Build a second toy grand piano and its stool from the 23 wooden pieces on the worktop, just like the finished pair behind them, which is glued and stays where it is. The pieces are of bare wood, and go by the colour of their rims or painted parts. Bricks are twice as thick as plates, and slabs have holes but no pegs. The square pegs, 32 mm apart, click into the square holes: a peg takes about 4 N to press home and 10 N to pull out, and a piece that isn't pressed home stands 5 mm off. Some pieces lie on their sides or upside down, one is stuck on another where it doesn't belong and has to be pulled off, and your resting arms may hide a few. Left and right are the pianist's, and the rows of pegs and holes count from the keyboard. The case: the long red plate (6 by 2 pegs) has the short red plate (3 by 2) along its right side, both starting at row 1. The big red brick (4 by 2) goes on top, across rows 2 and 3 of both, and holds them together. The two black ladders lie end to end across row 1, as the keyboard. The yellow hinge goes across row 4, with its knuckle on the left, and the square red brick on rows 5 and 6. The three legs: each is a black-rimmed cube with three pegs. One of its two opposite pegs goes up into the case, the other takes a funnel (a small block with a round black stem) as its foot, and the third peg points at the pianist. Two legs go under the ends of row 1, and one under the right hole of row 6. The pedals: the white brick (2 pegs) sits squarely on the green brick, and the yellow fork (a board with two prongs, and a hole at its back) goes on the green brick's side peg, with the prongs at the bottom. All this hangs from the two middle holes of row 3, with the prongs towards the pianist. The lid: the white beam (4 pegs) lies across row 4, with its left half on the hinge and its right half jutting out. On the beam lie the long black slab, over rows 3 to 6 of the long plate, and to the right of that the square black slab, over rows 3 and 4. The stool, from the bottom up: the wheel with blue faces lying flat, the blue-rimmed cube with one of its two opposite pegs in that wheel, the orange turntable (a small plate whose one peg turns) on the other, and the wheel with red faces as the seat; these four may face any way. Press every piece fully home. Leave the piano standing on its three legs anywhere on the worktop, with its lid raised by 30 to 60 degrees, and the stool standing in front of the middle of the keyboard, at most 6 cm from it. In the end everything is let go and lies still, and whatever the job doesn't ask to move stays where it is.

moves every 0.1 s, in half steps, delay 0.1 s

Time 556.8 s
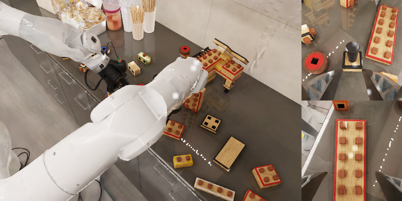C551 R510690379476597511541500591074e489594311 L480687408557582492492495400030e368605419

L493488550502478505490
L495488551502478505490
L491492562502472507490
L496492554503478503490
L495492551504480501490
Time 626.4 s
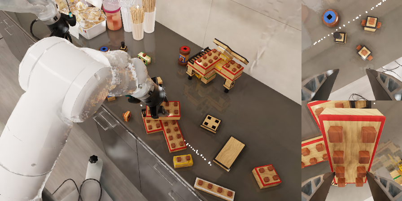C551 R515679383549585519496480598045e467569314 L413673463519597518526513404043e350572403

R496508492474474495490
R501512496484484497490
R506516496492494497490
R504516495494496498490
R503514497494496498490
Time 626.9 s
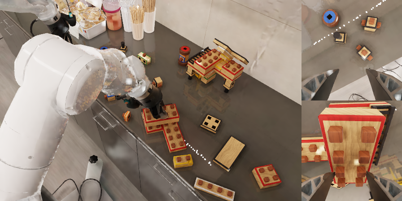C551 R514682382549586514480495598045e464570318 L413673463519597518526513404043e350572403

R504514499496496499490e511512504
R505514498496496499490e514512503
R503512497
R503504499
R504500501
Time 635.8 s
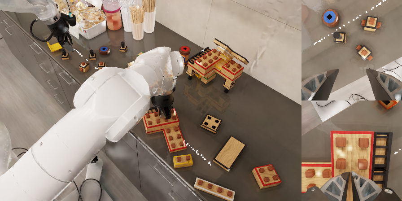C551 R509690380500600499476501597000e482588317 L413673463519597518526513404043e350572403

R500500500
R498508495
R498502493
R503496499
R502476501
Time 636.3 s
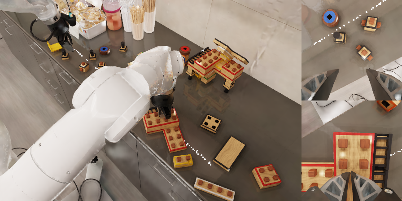C551 R509689380500600499476500597000e482586316 L413673463519597518526513404043e350572403

R502454501
R501442504
R501444504
R501466503
R501488503
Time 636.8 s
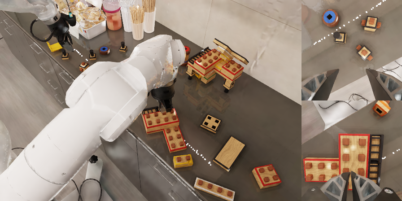C551 R509679380500600499477501597000e480582314 L413673463519597518526513404043e350572403

hold
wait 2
R506502489500514500540
R512506477500530500540
R516510465498536499540
R516510465498538499540
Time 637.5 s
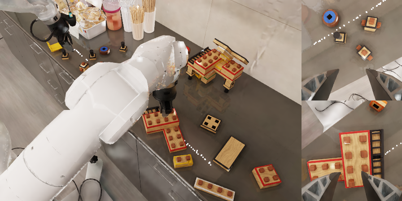C551 R511679377500600499491500600038e481581312 L413673463519597518526513404043e350572403

R516510465500538500530
R516510465500536500515
R516510467500536500500
R516510467500536500500
R516508465500536500500e517500470
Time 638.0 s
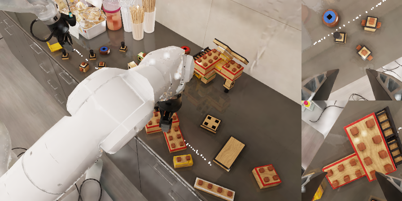C551 R515681369499600499526501597074e484579306 L413673463519597518526513404043e350572403

R516508467500536500500e518502468
R511510470500536500500
R511510470500536500500
R516510467500536500500
R518510468501536498500
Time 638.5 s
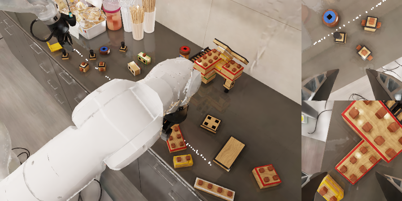C551 R518683360499600500557501582074e487579300 L413673463519597518526513404043e350572403

R516510467501536498500
R514508467500536500500
R516508467498538499500
R518510468498538499500e517510470
R516510467500536500500e519512464
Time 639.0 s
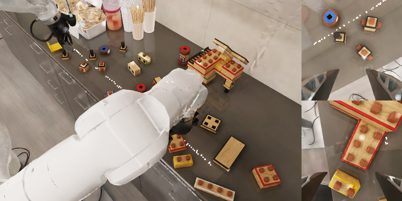C551 R522686352500600499582500558074e489578294 L413673463519597518526513404043e350572403

R513512469502536501500
R510510472500532500500
R511508476500526500500
R509506480500522500500
R507504487500512500500
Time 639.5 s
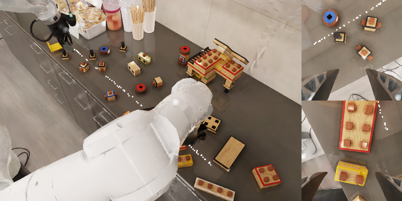C551 R525688345500600500595500532074e492580287 L413673463519597518526513404043e350572403

R505502491500510500500
R508504488500514500500
R509504486501516498500
R507506486499516497500
R505504485500514500500
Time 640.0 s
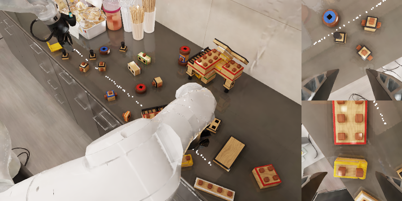C551 R527689342500600500598500520074e493581284 L413673463519597518526513404043e350572403

R503502491500508500500
R503500497
hold
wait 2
R503520499
R501538498
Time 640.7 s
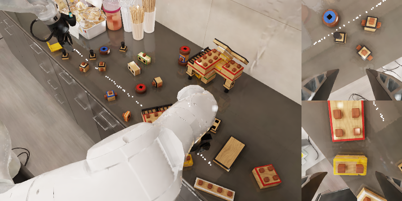C551 R528690341500600500599500515074e494582283 L413673463519597518526513404043e350572403

R496542499
R498528499
R502522501
R502520501
R500518500
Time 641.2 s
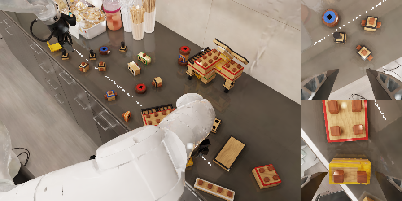C551 R528697340500600500599500515074e495585284 L413673463519597518526513404043e350572403

R499516502e500504513
R501516503e500502513
R503516497
R501514496
R501508498500500500460
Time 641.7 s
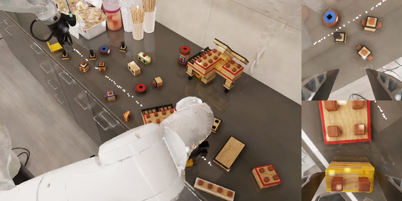C551 R528701341500600500599500515074e496587286 L413673463519597518526513404043e350572403

R500504500500500500460
R500502500500500500460
R501502498500500500460
R501502498500500500460
hold
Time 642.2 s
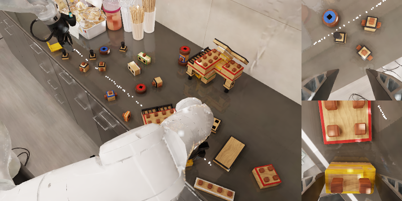C551 R528701340500600500599500515062e496587287 L413673463519597518526513404043e350572403

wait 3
R500482500
R500460500
R494446528500496500490
R488446553500494500490
R486456571501494498490
R486468571501494498490
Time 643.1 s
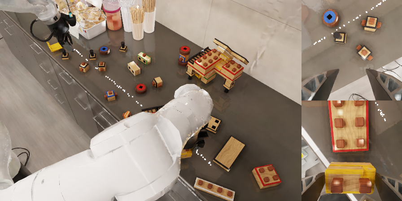C551 R526692347500600500599500517062e493583290 L413673463519597518526513404043e350572403

R482476570500494500490
R482480568502494501490
R484484564
R485488554500496500490
R489490545
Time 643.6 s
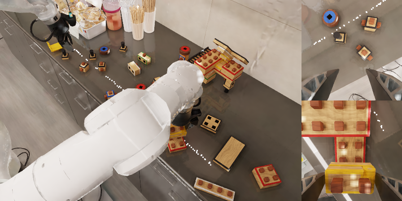C551 R522687363500600500598500522062e490584301 L413673463519597518526513404043e350572403

R495494526
R497506514
R494516511500498500490e491504520
R494518511e490504522
R500514506
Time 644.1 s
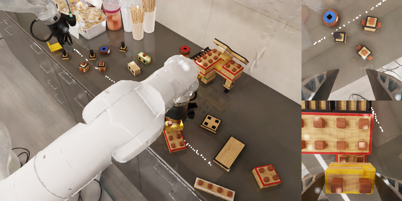C551 R520689369500600500597500524062e488586307 L413673463519597518526513404043e350572403

R500512506
R497512508
R497510509
R497510509
R497504508
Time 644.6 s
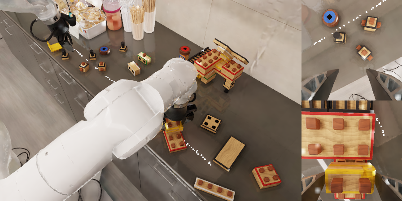C551 R520692370500600500597500524062e487588309 L413673463519597518526513404043e350572403

R496500505
R496496505
R497498503
R497498503
R497498503
R497498501
hold
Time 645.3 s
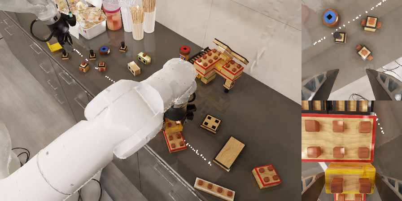C551 R520693371500600500597500524062e487589309 L413673463519597518526513404043e350572403

hold
R499502504
R498506506500498500490
R499506504
R500502500
hold
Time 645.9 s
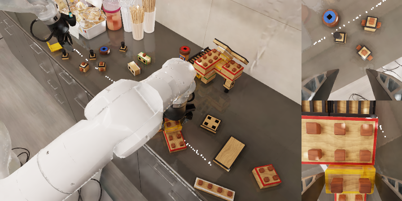C551 R520693371500600500597500525062e487589310 L413673463519597518526513404043e350572403

hold
R501502498
hold
R501504498
R501506498
R501508498
R500508500
R502510501
R503510503
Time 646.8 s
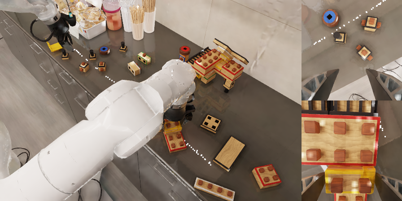C551 R520695371500600500597500525063e487590310 L413673463519597518526513404043e350572403

R500514500
R497514497497500501490
R497512497e494502511
R498514495
R496514494
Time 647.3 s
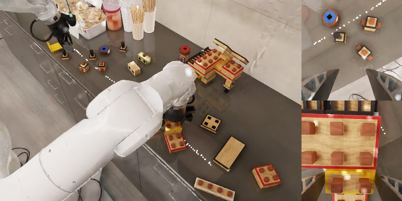C551 R520697371500600500597500525063e487591312 L413673463519597518526513404043e350572403

R496516494
R496514494
R496510494
R497508497
R499504497
R500502500
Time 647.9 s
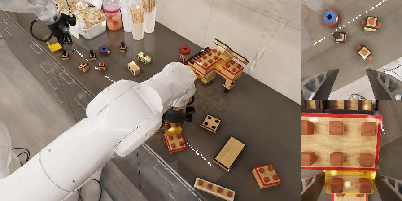C551 R520697371500600500597500525063e487591312 L413673463519597518526513404043e350572403

R500500500500500500490
hold
hold
hold
hold
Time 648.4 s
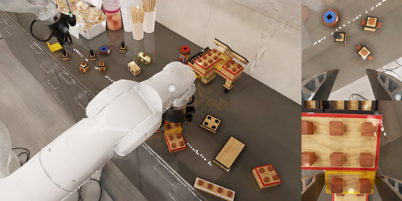C551 R520697371500600500597500525063e487591312 L413673463519597518526513404043e350572403

R500500500502500501514
R500500500502500501513
R500500500500500500510
hold
hold
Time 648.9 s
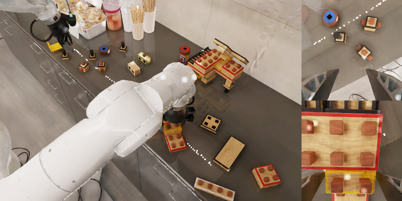C551 R520698371500600500597500525074e487591312 L413673463519597518526513404043e350572403

hold
R502474501
R500448500
R504436501
R503440499
R503466497
R503490499
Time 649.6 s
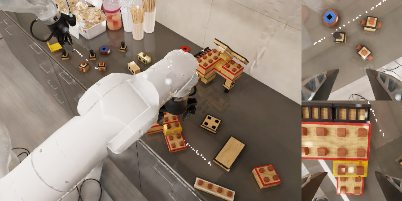C551 R520685372500600501597500525074e485585310 L413673463519597518526513404043e350572403

R499502496
R499502496
R499502496
R501502496
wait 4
R522494486499512496500
R543486475501526492500
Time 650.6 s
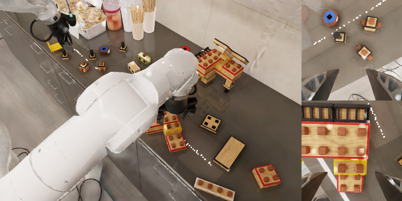C551 R521685371500600500597500523074e485584309 L413673463519597518526513404043e350572403

R554480468503534491500
R555480464506534489500
R533488480505520493500
R531490479504520495500e496488494
R546488472505530491500e494486492
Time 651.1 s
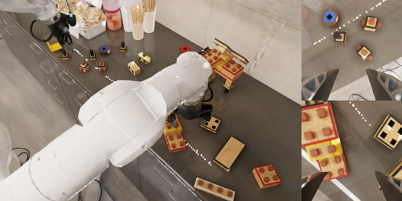C551 R532681364509600502600491498074e488582302 L413673463519597518526513404043e350572403

R565486461505536487500
R558492461508536490500
R558496461509536493500
R558498461509536493500e501496490
R535498478505520493500e491490507
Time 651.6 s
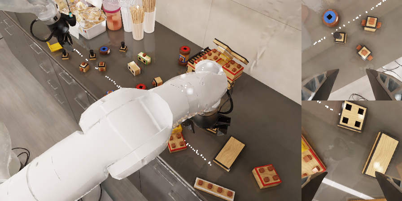C551 R547679355518598504592484465074e489580297 L413673463519597518526513404043e350572403

R540496476503520491500
R552498472510530491500
R563500459512534491500
R563502461513534492500
R535502478508520494500e499500502
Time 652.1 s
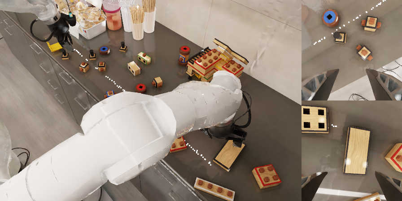C551 R560678347527596506579481441074e490580295 L413673463519597518526513404043e350572403

R536504477508520494500e499502504
R550500471512530491500
R566506457512536489500
R562512462514534490500
R560520462516534491500
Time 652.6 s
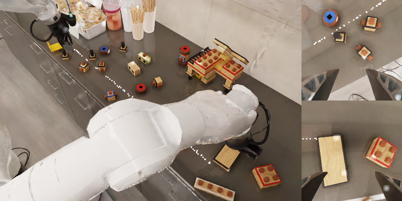C551 R573679339536593507559483421074e492583293 L413673463519597518526513404043e350572403

R558524461518534491500
R533518478510518497500
R527516482508516496500e519528471
R534518482513520494500e523534466
R532522482514520496500
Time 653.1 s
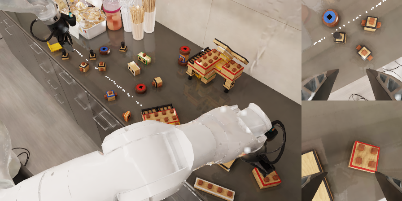C551 R585683332544590508539490408074e496589288 L413673463519597518526513404043e350572403

R517512493507510498500
R515508495505508498500
R518510491507512498500e513526475
R519512490507512498500e515530469
R512510496509508499500
